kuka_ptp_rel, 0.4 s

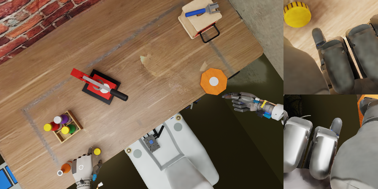R joints -99 -15 48 -114 24 -61 46, 252 -411 8, 49 87 -12, -2 15 99, 33, tips -67 -140 232, -64 -184 233, -33 -144 134, -12 -146 130, 7 -153 122. L joints 95 39 -23 -125 52 -20 -31, 373 305 35, 0 0 -100, 100 -1 0, 54, tips -61 132 220, -60 198 221, -24 149 122, -4 151 119, 16 156 110. Camera 450 -7 979, 6 -5 -100, -55 -83 1

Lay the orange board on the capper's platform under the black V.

R: PTP_REL {A1 2.17, A2 2.58, A3 0.08, A4 0.10, A5 1.33, A6 -3.39, A7 -1.52}
R: GRIP(32.2)
L: PTP_REL {A1 0.00, A2 -0.03, A3 0.00, A4 -0.06, A5 -0.08, A6 0.01, A7 0.06}
L: GRIP(53.0)
